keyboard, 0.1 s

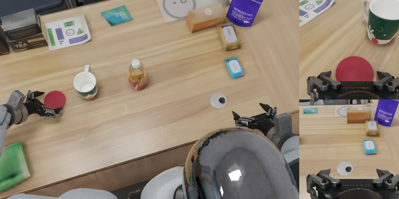R 335 1126 392, -24 67 70, 95 3 30, 102. L -382 1277 475, 40 76 51, 78 0 -62, 101. Camera 1288, 0 94 35, 100 0 0

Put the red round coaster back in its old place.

L> f1 x28
